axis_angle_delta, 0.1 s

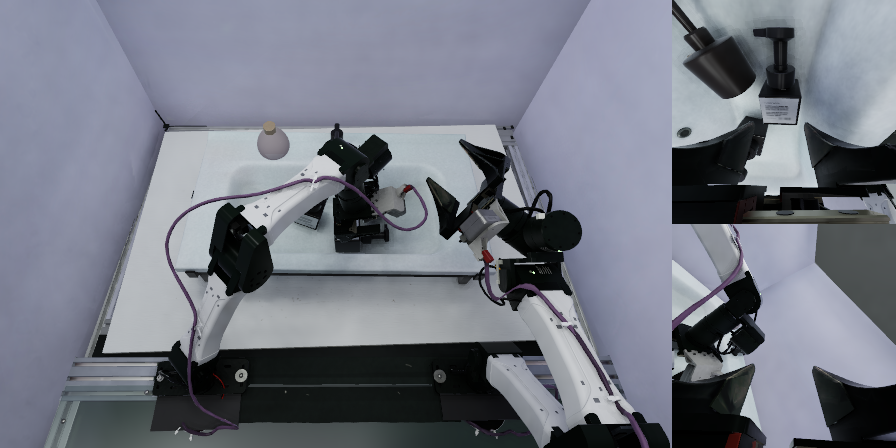R 290 -180 375, 53 80 26, 20 -42 89, 85. L 330 -17 113, 4 -22 -97, -100 -1 -4, 79. Camera -112 12 854, 51 0 -86, 0 -100 0

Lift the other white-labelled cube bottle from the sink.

right position: 0.0 0.0 0.0; gripper: 8.6
left position: 0.6 -0.3 -3.6; rotation: 0.88 0.47 -0.05 2.3; gripper: 7.7
